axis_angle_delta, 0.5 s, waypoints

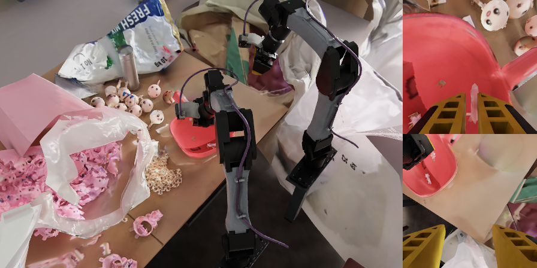R 316 -286 234, 30 28 -91, 51 -85 -9, 54. L 405 -67 82, 53 6 -85, 67 -64 37, 9. Camera -165 580 1137, 39 -46 -80, -77 -64 0

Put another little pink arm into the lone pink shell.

right position: 0.0 0.0 0.0; rotation: -0.89 0.35 0.27 0.4
left position: -0.5 -0.6 3.3; rotation: -0.41 -0.79 -0.46 2.2; gripper: 0.0
